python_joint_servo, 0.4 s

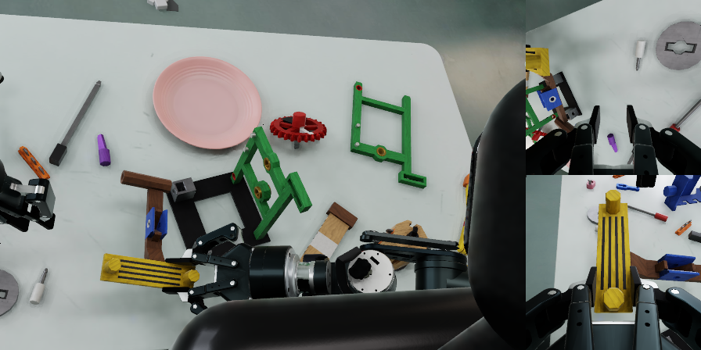R joints 29 -18 15 104 26 -21 -4, 226 83 106, 21 83 -51, 98 -17 13, 35. L joints -72 58 12 -83 61 -53 -11, 308 257 120, -4 -47 -88, 16 87 -47, 34. Camera 3 203 857, 42 -30 -85, -15 -95 27
right.servo_j([0.504, -0.313, 0.265, 1.821, 0.449, -0.362, -0.063])
right.gripper.move(0.035)
left.servo_j([-1.254, 1.011, 0.201, -1.443, 1.058, -0.922, -0.199])
left.gripper.move(0.034)

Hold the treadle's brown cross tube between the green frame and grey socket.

right.servo_j([0.619, -0.173, 0.182, 1.682, 0.383, -0.508, -0.093])
right.gripper.move(0.018)
left.servo_j([-1.341, 0.947, 0.354, -1.422, 1.219, -0.839, -0.179])
left.gripper.move(0.035)
